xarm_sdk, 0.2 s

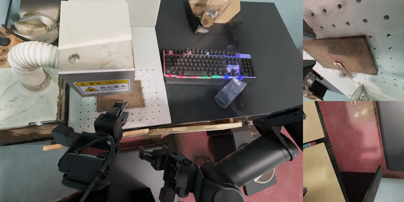R 133 -54 -113, 43 28 -86, 6 94 34, 100. L 270 42 38, 69 -41 -60, 66 0 75, 36. Camera 157 28 497, 28 -17 -95, -14 -98 14
right.set_servo_cartesian([133.5, -53.9, -113.1, 158.4, 22.6, 167.5])
right.set_gripper_position(794)
left.set_servo_cartesian([270.3, 42.3, 37.5, 128.8, 15.5, 71.4])
left.set_gripper_position(284)

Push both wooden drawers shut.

right.set_servo_cartesian([133.7, -53.8, -112.9, 158.4, 22.6, 167.5])
right.set_gripper_position(783)
left.set_servo_cartesian([265.9, 40.8, 44.6, 127.8, 15.3, 71.0])
left.set_gripper_position(288)
